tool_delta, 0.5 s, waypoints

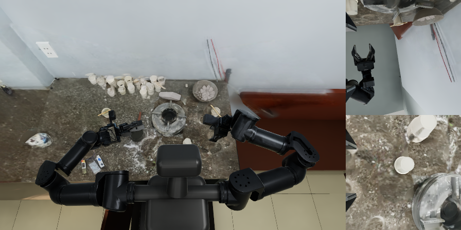R 225 1091 439, -34 94 6, 17 0 99, 63. L -159 1029 470, 95 -5 30, 0 -99 -17, 76. Camera 1245, 0 89 46, 100 0 0

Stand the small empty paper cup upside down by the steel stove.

R492501495500500500501 L500500500500500500501
